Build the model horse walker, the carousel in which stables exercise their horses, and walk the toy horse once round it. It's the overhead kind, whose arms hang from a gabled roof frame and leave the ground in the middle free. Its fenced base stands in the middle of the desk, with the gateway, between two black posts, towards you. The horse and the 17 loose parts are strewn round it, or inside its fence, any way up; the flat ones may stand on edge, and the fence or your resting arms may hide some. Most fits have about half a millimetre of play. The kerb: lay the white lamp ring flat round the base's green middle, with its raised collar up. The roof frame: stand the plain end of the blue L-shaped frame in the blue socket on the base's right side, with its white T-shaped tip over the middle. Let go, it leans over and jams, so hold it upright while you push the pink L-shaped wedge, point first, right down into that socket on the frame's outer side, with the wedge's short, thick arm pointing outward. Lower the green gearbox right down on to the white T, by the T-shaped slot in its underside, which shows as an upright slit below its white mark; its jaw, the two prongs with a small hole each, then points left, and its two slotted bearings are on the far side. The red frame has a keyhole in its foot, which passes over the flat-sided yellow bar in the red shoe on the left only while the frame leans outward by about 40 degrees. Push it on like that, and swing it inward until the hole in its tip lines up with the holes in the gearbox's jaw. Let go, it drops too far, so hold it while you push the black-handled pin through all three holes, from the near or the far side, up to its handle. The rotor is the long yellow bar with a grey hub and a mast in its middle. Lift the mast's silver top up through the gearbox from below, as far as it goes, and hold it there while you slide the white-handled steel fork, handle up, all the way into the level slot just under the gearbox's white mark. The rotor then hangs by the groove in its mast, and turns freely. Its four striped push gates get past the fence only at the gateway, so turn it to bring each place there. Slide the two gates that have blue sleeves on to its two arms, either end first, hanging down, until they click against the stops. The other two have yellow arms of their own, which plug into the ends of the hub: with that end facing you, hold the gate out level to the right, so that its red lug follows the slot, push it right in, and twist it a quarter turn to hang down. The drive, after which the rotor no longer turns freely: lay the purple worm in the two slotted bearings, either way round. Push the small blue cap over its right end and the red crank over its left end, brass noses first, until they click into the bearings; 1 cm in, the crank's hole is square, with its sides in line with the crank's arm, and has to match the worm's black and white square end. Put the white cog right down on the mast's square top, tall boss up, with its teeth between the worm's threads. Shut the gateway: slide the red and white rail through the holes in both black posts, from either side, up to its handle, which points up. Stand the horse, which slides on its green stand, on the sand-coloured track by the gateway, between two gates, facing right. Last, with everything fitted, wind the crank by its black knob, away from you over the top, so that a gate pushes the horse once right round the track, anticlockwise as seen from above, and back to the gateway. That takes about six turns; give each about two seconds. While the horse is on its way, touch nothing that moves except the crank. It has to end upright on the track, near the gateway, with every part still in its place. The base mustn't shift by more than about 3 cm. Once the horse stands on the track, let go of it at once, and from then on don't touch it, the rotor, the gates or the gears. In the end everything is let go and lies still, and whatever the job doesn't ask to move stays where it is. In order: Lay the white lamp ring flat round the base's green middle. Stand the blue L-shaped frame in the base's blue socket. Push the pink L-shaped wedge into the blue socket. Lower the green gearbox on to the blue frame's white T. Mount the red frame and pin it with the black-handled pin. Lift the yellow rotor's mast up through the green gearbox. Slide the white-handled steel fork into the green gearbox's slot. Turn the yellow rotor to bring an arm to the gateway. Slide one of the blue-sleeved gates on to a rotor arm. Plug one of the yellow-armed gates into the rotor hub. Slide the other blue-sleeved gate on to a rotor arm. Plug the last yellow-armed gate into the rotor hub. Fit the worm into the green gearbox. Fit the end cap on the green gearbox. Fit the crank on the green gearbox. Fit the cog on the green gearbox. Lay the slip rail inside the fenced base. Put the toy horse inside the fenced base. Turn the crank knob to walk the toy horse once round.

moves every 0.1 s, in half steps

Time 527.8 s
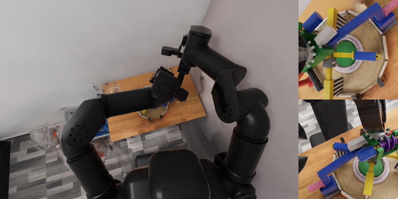C572 R532679324483583447526555579024e563601279 L497685319475596513454500411017e444609266

L500506500499496502490
L500508500
L500504500
hold
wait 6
L500502500500500500514
